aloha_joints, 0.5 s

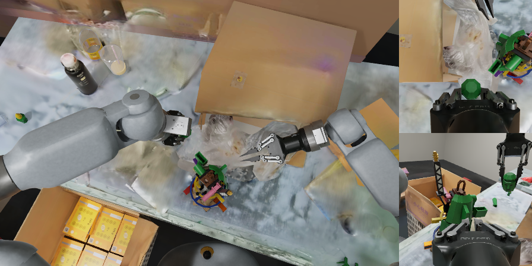R joints -24 32 -20 93 39 9 -74, 395 -103 257, -14 91 -40, 94 24 22, 11. L joints -50 -45 86 -109 -43 41 47, 470 68 301, 24 -29 -93, -94 18 -29, 36. Camera 151 36 1158, 34 -1 -94, -4 -100 0
[-0.878, -0.782, 1.495, -1.905, -0.757, 0.716, 0.829, 0.35, -0.427, 0.552, -0.356, 1.626, 0.687, 0.155, -1.291, 0.11]

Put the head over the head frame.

[-1.274, -0.923, 1.852, -2.079, -1.672, 0.727, 0.233, 0.00, -0.427, 0.552, -0.356, 1.626, 0.687, 0.155, -1.291, 0.11]
